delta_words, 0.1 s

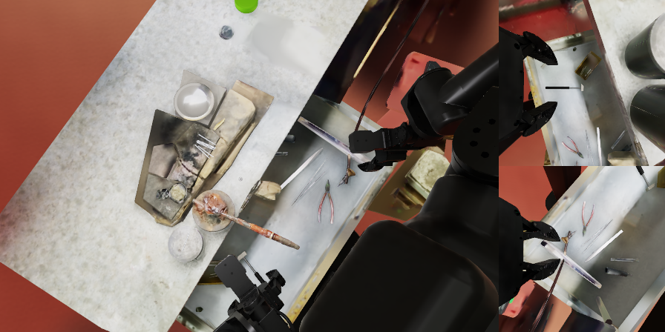R 315 1011 238, -21 98 3, -7 -5 100, 45. L 11 939 -112, -9 99 11, 77 0 63, 91. Camera 875, 0 98 20, 100 0 0

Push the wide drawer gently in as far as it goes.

R right 17 down 1 near 17 ccw 9 tipleft 1 open 2 L right 0 close 1
